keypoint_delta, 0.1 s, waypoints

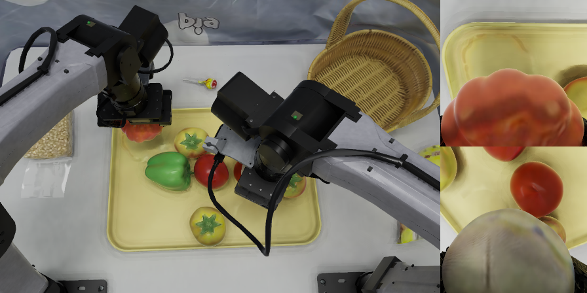R 80 571 140, -2 100 2, 44 0 90, 71. L -143 622 263, 1 100 1, 100 -1 3, 82. Camera 721, 1 95 32, 100 -1 0

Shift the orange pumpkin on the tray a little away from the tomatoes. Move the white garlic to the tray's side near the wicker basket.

R522498547523499494497501492 L481474504490501493502497495
